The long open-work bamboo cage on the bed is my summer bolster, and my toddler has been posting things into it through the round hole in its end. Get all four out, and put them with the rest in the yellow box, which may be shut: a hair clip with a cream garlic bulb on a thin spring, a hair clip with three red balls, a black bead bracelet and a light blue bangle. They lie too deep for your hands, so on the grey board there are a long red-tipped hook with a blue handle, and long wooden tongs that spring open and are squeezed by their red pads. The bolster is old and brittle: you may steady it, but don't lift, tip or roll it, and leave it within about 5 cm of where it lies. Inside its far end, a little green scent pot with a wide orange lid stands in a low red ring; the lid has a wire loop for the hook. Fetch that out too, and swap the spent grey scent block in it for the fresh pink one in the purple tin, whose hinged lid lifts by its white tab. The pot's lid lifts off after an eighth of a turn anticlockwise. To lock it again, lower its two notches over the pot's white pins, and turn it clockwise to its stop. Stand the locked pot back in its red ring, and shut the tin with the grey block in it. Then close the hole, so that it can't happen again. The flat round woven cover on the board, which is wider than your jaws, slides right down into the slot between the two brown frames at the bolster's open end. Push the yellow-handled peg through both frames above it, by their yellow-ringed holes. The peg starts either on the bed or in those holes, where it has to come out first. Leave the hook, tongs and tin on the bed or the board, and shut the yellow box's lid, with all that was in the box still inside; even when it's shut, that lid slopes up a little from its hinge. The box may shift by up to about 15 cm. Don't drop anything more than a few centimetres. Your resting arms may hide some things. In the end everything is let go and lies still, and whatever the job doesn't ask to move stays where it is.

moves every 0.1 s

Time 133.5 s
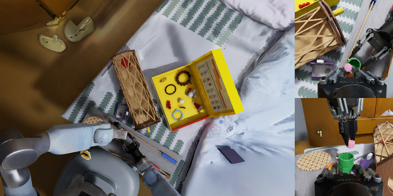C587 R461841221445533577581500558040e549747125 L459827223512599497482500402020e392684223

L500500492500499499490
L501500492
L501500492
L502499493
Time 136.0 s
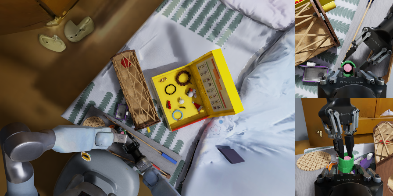C587 R461841221445533577581500558040e549747125 L460836219515599498482500402025e394690227

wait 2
L499497501
L499493501
L498485501
L499480501499499499500
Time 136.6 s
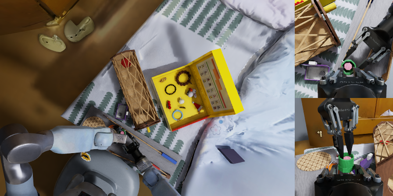C587 R461841221445533577581500558040e549747125 L459832219515599498482501402025e391688227

L492484500499494495509
L484491501500491492509
L474499500500489490518
L472502500499487489513
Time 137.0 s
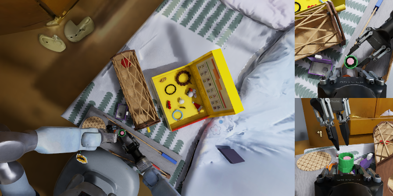C587 R461841221445533577581500558040e549747125 L454829221528596502495504400038e378687228

L468504498498486489520
L469503499499486488514
L472505498499488490520
L475508498499489491514
